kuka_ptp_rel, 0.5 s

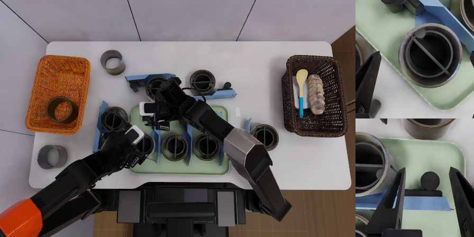R joints 47 130 -113 34 31 -36, 298 116 102, -3 74 -67, 100 5 1, 43. L joints -44 79 -51 25 3 1, 213 142 106, 40 -36 -84, -69 -73 -2, 93. Camera 145 4 847, 20 1 -98, 1 -100 -1

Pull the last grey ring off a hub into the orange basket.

R: PTP_REL {A1 0.02, A2 -0.01, A3 0.06, A4 -0.03, A5 -0.02, A6 0.00}
R: GRIP(44.3)
L: PTP_REL {A1 -1.11, A2 -0.01, A3 0.98, A4 -1.14, A5 0.94, A6 -0.98}
L: GRIP(93.1)
